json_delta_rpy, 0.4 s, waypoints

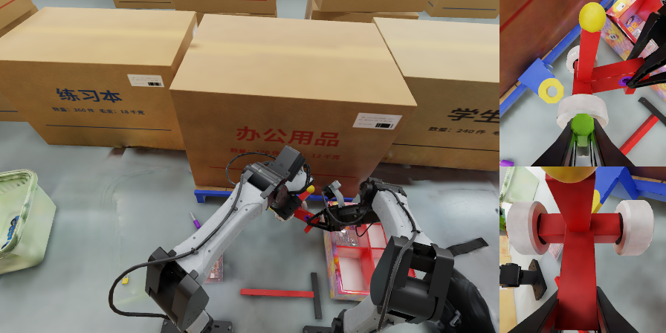R 293 -126 166, 9 82 -56, 53 -52 -68, 28. L 305 -34 236, 31 -31 -90, -71 -70 -1, 15. Camera -57 55 863, 62 2 -79, 5 -100 1

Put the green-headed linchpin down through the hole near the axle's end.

{"right": {"position": {"x": 0.4, "y": 0.1, "z": -0.1}, "rotation": {"roll": -0.1, "pitch": -0.1, "yaw": 0.0}, "grip": 0.00}, "left": {"position": {"x": -1.7, "y": 1.7, "z": -2.4}, "rotation": {"roll": 0.6, "pitch": 0.9, "yaw": 0.5}, "grip": 0.26}}
